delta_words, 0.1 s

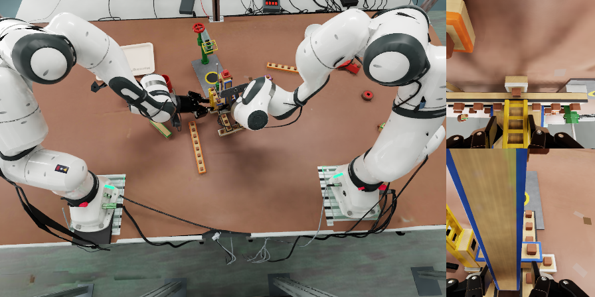R 19 955 627, -25 71 66, 94 0 35, 53. L -68 963 625, 82 49 29, -35 2 94, 43. Camera 1030, -1 92 39, 100 1 0

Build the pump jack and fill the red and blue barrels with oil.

R down 3 near 4 tipaway 0 open 5 L right 3 up 7 away 5 tipaway 1 tipright 1 close 1
